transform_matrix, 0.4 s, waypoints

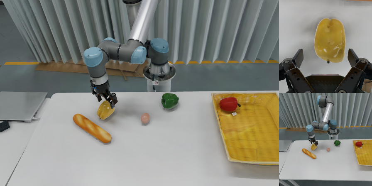R 544 13 86, -1 -1 -100, 1 -100 1, 84. Camera 969 579 824, -55 -45 -70, -58 81 -6
matrix: 1.000 0.009 -0.008 0.544 0.009 -1.000 -0.007 0.013 -0.008 0.007 -1.000 0.086; gripper: 0.084

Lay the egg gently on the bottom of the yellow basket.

matrix: 0.961 0.278 0.001 0.474 0.278 -0.961 -0.002 0.189 0.001 0.002 -1.000 0.094
